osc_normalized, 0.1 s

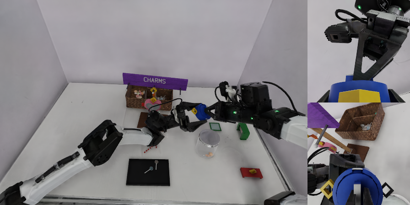R 320 -223 224, 64 55 -53, 30 -82 -49, 8. L 330 -203 201, -7 -87 49, -93 -13 -35, 68. Camera -163 -11 691, 75 0 -67, 2 -100 2

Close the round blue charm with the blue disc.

[0.012, 0.009, -0.008, -0.021, -0.040, 0.042, 1.00, 0.006, 0.000, -0.012, 0.000, 0.007, -0.005, -0.18]
